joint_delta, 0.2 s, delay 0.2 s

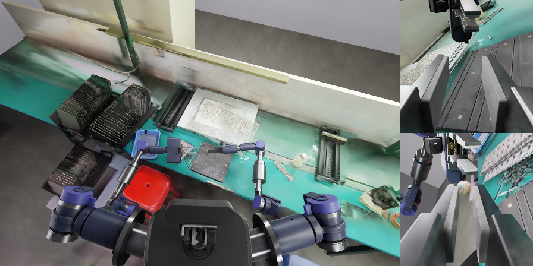R joints 123 -97 -55 -60 55 104 -39, 489 -59 122, -8 98 -21, 51 -14 -85, 10. L joints 64 92 -87 -69 -83 67 112, 501 37 109, 7 -99 -10, -87 -1 -50, 24. Camera -119 6 1272, 54 0 -84, 3 -100 2

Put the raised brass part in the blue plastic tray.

R500508480498515495513493 L476534516533502488522499
